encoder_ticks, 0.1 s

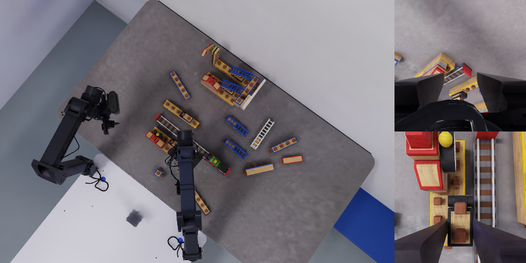R joints 40 124 104 -55 -13 134, 333 44 79, 1 35 -94, 100 -2 0, 31. L joints 14 79 72 -74 23 57, 267 311 183, 22 -34 -91, 70 71 -10, 46. Camera 296 -116 1526, 10 9 -99, 61 -79 -1
2503,3463,3231,1421,1897,3568,31,2210,2951,2873,1204,2308,2702,46

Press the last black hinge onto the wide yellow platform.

2508,3463,3228,1425,1898,3572,0,2209,2951,2872,1204,2308,2701,46
